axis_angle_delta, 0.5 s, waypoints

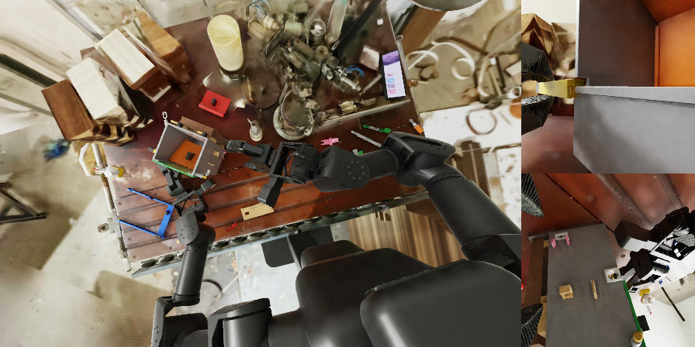R 371 219 130, 32 75 -58, 52 38 77, 95. L 453 490 59, 96 27 0, 1 -1 -100, 14. Camera 288 136 700, 1 1 -100, -25 -97 -1

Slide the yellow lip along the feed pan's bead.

right position: 0.0 0.0 0.0; gripper: 9.5
left position: -0.4 -0.5 0.0; rotation: 0.11 0.78 0.62 0.8; gripper: 0.0
